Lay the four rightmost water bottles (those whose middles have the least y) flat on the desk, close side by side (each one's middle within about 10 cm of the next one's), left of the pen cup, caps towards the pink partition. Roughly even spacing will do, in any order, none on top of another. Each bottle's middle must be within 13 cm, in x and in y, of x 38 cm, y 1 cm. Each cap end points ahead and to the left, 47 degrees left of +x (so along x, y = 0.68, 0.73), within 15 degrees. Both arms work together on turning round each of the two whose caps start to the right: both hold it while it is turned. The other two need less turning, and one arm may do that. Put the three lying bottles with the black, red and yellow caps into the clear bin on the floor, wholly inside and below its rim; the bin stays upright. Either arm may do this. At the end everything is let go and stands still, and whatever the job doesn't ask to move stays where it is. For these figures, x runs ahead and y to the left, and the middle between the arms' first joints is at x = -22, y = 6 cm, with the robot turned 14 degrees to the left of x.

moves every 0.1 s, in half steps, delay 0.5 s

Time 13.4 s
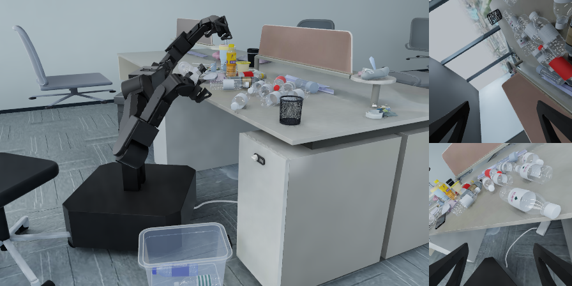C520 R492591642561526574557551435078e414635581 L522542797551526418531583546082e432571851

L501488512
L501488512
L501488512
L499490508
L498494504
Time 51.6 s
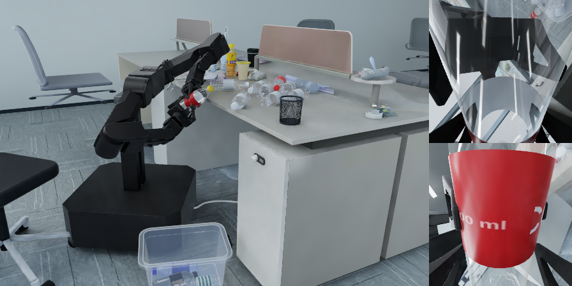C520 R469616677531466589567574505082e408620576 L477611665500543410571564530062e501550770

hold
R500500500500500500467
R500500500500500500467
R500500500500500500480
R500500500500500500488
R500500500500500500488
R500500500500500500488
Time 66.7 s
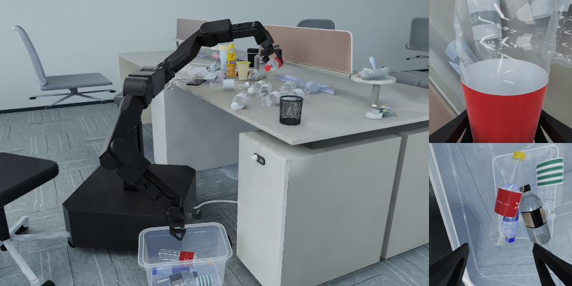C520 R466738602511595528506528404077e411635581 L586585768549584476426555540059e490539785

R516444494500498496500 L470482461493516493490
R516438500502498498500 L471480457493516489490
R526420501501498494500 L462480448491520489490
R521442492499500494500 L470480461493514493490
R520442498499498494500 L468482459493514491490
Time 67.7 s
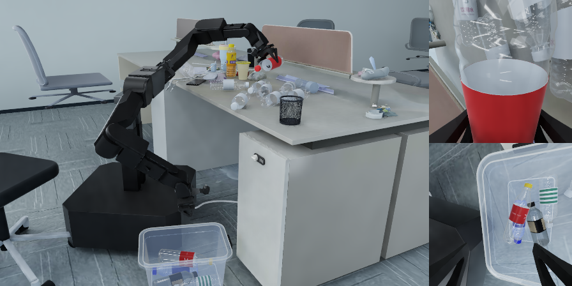C520 R475714607516593534509533406077e409619576 L580583752554575462446566552059e483536795

R517424512504496496500 L454480448493518487490
R518442496497498494500 L462482462493514491490
R520440498497498492500 L462482462493514491490
R525430506499498492500 L462480460493514487490
R531412507499496490500 L450480449492518485490
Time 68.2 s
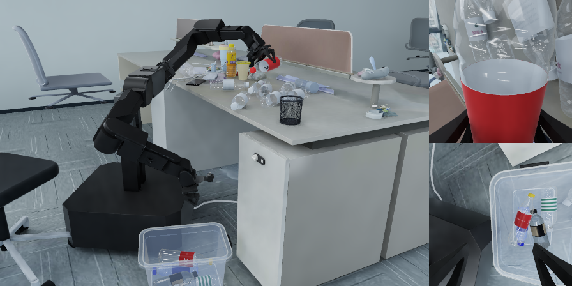C520 R480700611520591537512535407077e409612575 L574582742555569453457572555059e481536798

R526434501499498492500 L460484462495514490490
R520438502499498492500 L458486466495514490490
R521432508501498494500 L460482460493514487490
R527412507499496490500 L449486451493518487490
R524434502497498490500 L458490464495514490490
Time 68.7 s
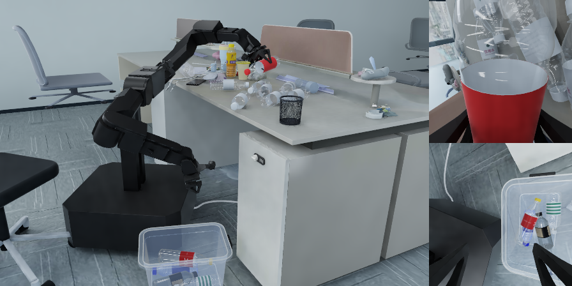C520 R484687614522589539515537408077e409605574 L568582732556561444470578556059e480537802

R516440502497498492500 L458492466495512490490
R517432510501498492500 L458490464493514487490
R523412512499496490500 L447492451493518487490
R520434502497498492500 L458500466495512492490
R519438508501498490500 L456504466495514494490
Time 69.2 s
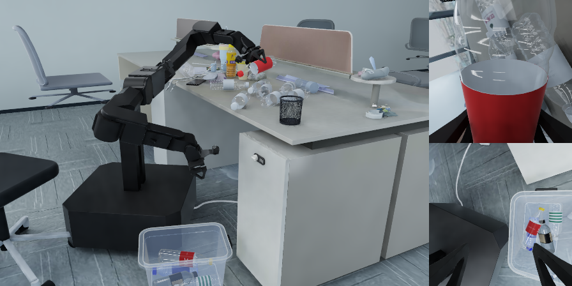C520 R488673618525587542519538409077e408600574 L561581722555555437483581556059e479537804

R513432513501498492500 L454502461493514489490
R520412514499498488500 L443500452493518487490
R517434508499498490500 L454506466495514494490
R513440511501498490500 L457504468493512495490
R514434515503498490500 L452498459491514489490
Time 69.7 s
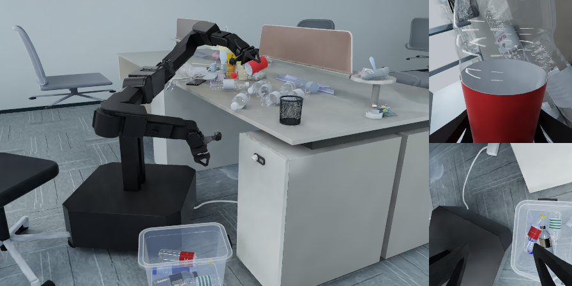C520 R491661622528585545522540411077e408596574 L555579715555547431496584554059e480538805

R518414522503496486500 L436500448493518487490
R516438514503498488500e498520500 L450504463495514494490
R515444525507496487500 L448504461495514492490
R509444529509496489500 L443500450493516487490
R514422537510494483500 L425506437493522487490
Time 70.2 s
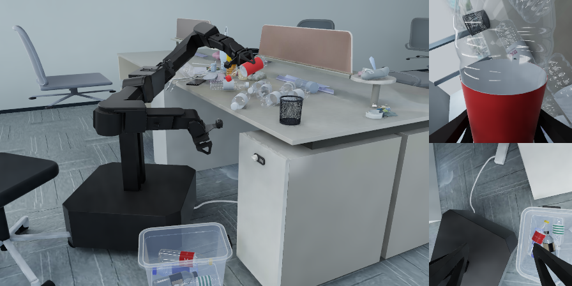C520 R494647626532582547526540412077e407596574 L547579706553537424510587549059e481540805

R508442519505496487500 L441510456497518494490
R506444523509496487500 L444508460495516494490
R503440528511494489500 L443500456491514489490
R508418535512492483500 L426508441491520487490
R506442523509496487500 L439512456495518492490
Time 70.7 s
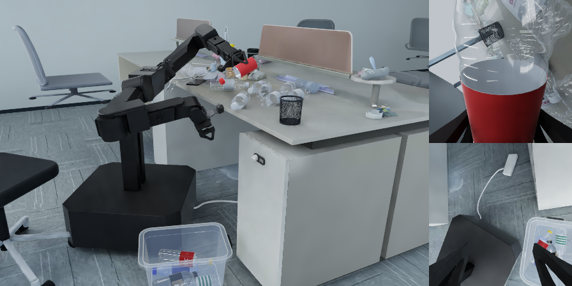C520 R496633631537577551532541415077e408601574 L538579696549527417525587543059e484541803

R500446524511496487500 L444510462495516494490
R495438527513494489500 L443504458491514489490e517502470
R497420532514492482500 L428512441491518489490
R498444520511494487500 L441520458500516496490
R492448519511492489500 L448524463498514498490
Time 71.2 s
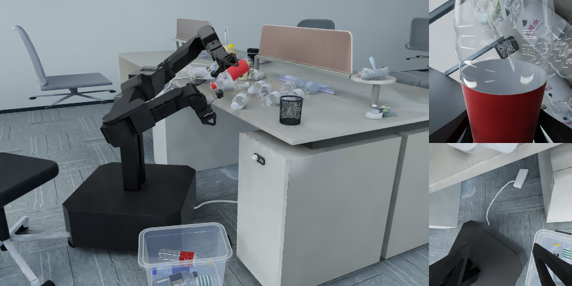C520 R498619638542569559540544420077e411606574 L528581686542519411536586536059e488543798

R486438524517490488500 L452518459491512491490
R487418528518490484500e533538507 L436530442493518491490
R491448515511496489500e529536507 L444526460498514498490
R494458525513494489500 L456522464496510498490
R491466527513492493500 L463520458493508495490
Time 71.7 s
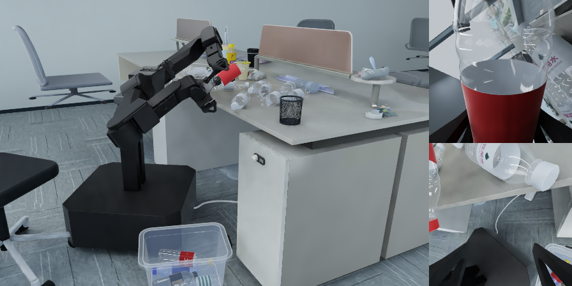C520 R497608644542560568547550427077e415610574 L519582677536510407547584527059e493544790

R489460533517490490500 L456536442496512496490
R494472521511494493500e535536512 L463526458498510498490e528532459
R500496522506498495500e536538514 L490502481e515522490
R507504527503500494500 L501480494494498501490
R505514528 L501474494494498499490
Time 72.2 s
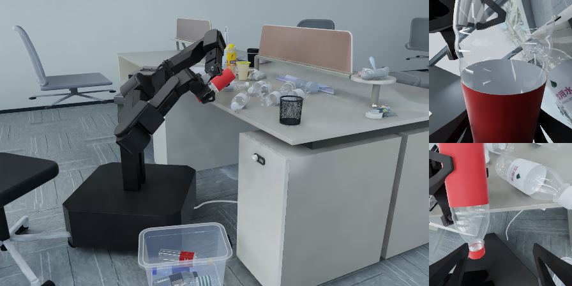C520 R495596650542548577556554437077e421617576 L511588667530503405555581520059e498548781

R506514521 L499480494
R504512518e523526512 L497482494
R503510514e521526512 L495482492
R502504516 L495482492e505510506
R503506508 L495482494e507512505
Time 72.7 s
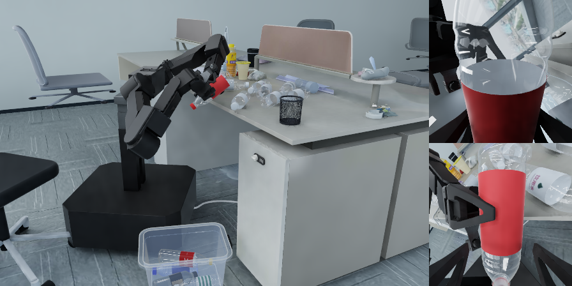C520 R495595657541542581559556442077e428623578 L506592660526502403557581517059e503552773

R505506508 L495482494494500503490
R505510512502502498500 L498488498
R503506508 L496486496
R500504502 L496488498
R502506498 L496490498
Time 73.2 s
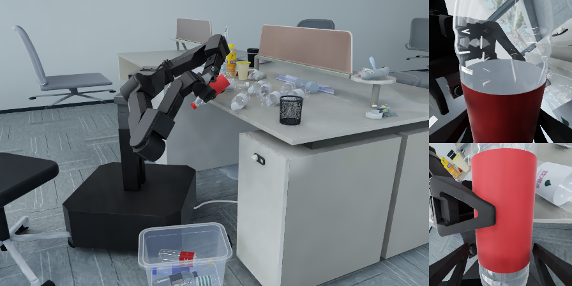C520 R495597661540542581559556442077e432627580 L506591659526502403557580517059e503553773

R502504498 L498488498
R502504498 L498490498
R502504498 L498492498
R502504498 L500496500
hold
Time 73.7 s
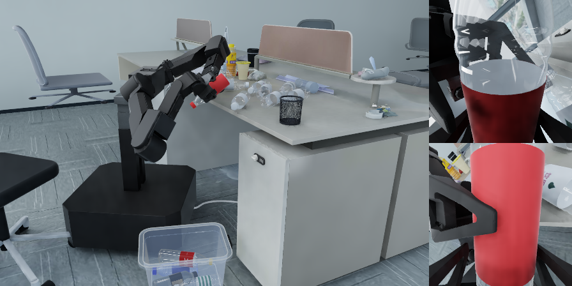C520 R496598662541541581560555442077e433627581 L506590658526502403557580517059e503554773

hold
hold
R502500498500500500470
R502500498500500500470
R502500498500500500482
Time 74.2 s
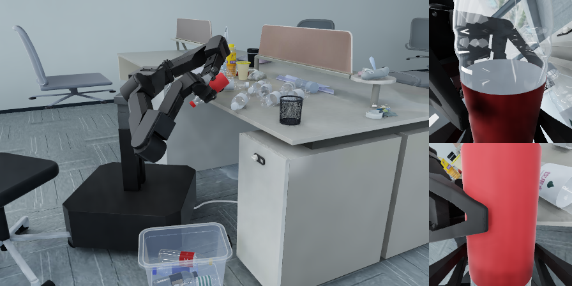C520 R496598662541541581559556442077e433628581 L505589658526501403557580516058e503554773

R502500498500500502490
R502500498500500502490
R502500498500500502490
hold
hold
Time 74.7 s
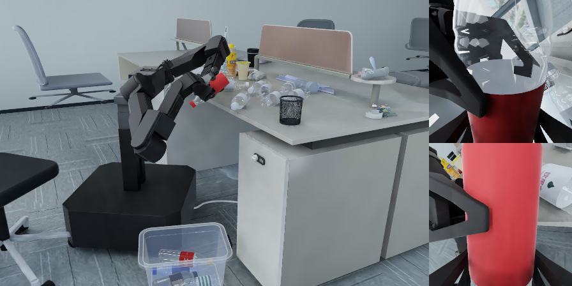C520 R496598662542541581560555442058e433628581 L505589658526501403557580516059e503554773

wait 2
R500500500 L500500500500500500525
L500500500500500500525
L500500500500500500518
hold
R503498490500502498490 L491500529
R508498477498502498490 L484500558502502500500
R511500469 L474500581
R511500471498506502490 L478500557e490504559
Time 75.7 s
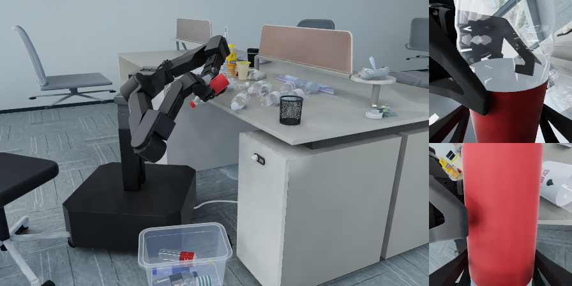C520 R496599662541542581559556442058e433628581 L505589658526501403557580516081e503554775

R511502449486518503490 L480490542506504495500e483492548
R511502429474526503490 L484474540504506496500
R507500413468530503490 L493464545501502494500
R503498415470530503490 L500464540501500492500
R498498418470528503490 L495478529503502494500
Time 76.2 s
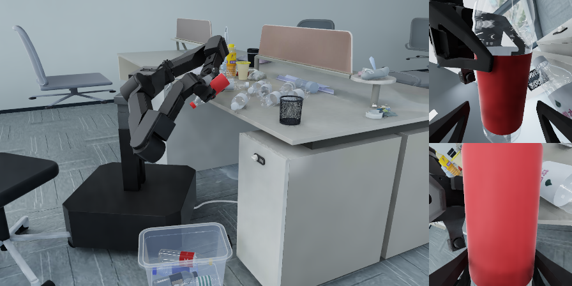C520 R497599660540542581560555442058e430626580 L505589669528501404555582517081e501554784

R491502416471528507490e418404482 L497482528
R489508417471528509490e412396489 L501480528504500496500
R483520413467528515490 L501480526
R491516451483516510490 L498486516
R491526453483516512490 L498490516504502498500
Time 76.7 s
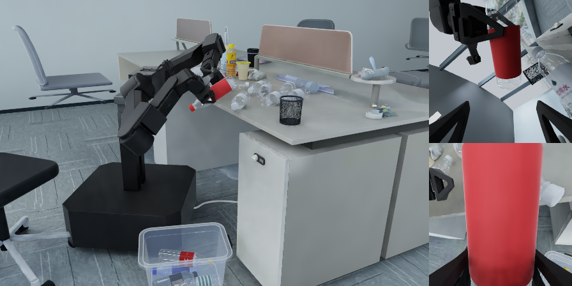C520 R497601643552561559543541420058e419613576 L504584676525503403558579517081e497552794

R486536443477518514490 L498488520506502497500
R487526449479516512490e457432508 L504484520
R483536453482514516490 L504484520
R488542457483512512490 L502488518504500496500
R481550452480512516490e468420519 L506484521
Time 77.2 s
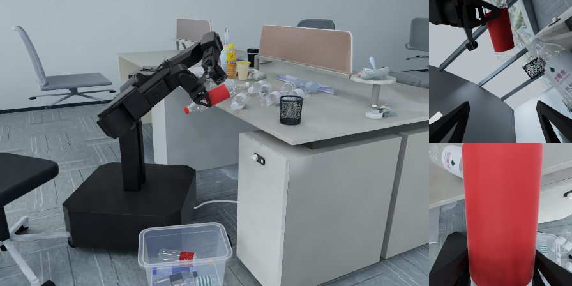C520 R495604628556574537526526407058e405596574 L505582680524505403559578519081e493550799

R477554452480510516490e474420521 L508482521
R477556456482508516490 L506488519504498498500
R477558456482508516490 L508486519
R483542474489506511490 L506486516
R486548479493502511490 L510488515
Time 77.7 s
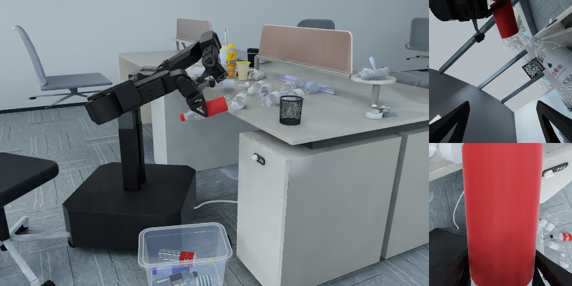C520 R491614617549585518513513402058e398583576 L506579684524506403560577520081e491549803

R485558475491500509490 L510486517502498498500
R481576468487504513490 L512482519
R483550476491504511490 L512484515
R490548485495500509490 L512488515502496496500
R494558481494498505490 L510488515
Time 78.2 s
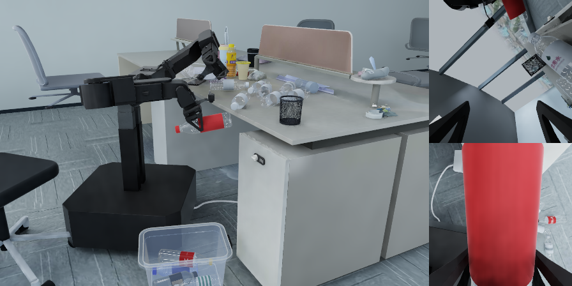C520 R488626610542590507508503400058e396573579 L507577687524508403561577521081e488549807

R490580477495500509490 L512482519
R490556485495500509490 L512486515
R497556492499498506490 L510486515502498498500
R499566490496498504490 L510486515
R493586487497498508490 L514482519
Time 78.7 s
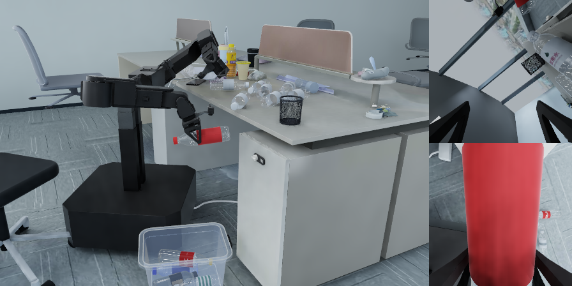C520 R486639605537593500508497400058e399572579 L508575689524508403561576522081e486548809

R493560495 L512486515
R493556491 L510486515502496498500
R495562486496498502490 L510486515
R489584487497496506490 L512482519
R492562499 L510486515
